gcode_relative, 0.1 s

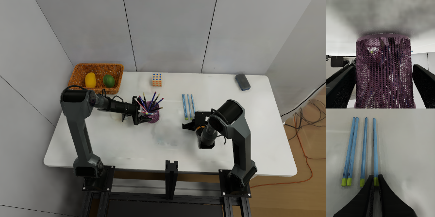R 314 -154 16, 82 7 -57, 9 -100 1, 6. L 326 99 53, 13 -86 -49, 99 16 -2, 84. Camera -191 -8 916, 53 3 -85, 3 -100 -1

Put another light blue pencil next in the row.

T1 G91 G1 X0.0 Y0.0 Z0.0 A0.0 B0.0 C0.0 S2.6
T2 G91 G1 X0.0 Y0.0 Z0.0 A0.0 B0.0 C0.0 S77.8
